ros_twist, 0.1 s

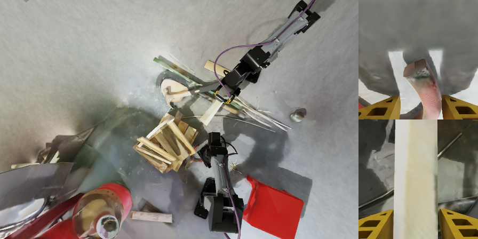R 136 -87 153, 14 55 -82, 97 -25 0, 38. L 93 209 14, 10 16 -98, -83 56 1, 35. Camera 233 219 1007, 6 -15 -99, -92 -39 0

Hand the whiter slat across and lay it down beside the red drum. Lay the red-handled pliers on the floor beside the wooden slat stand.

right_twist: {linear: {x: -0.005, y: -0.003, z: -0.001}, angular: {x: 0.00, y: 0.00, z: 0.00}}
right_gripper: {position: 0.000}
left_twist: {linear: {x: 0.008, y: 0.006, z: -0.008}, angular: {x: 0.05, y: -0.02, z: -0.02}}
left_gripper: {position: 0.000}
